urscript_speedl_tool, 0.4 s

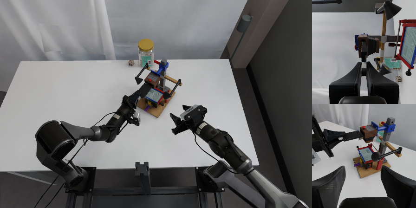R 100 687 360, -53 42 73, 81 0 59, 59. L -76 732 470, 53 -6 84, 2 100 5, 7. Camera 951, 1 87 50, 100 -1 0

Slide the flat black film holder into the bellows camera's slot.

speedl(in_tool([0.000, 0.000, 0.000, 0.00, 0.00, 0.00]), a=5) # right
rq_move(102) # right
speedl(in_tool([0.004, -0.003, 0.020, -0.01, -0.03, -0.02]), a=5) # left
rq_move(255) # left
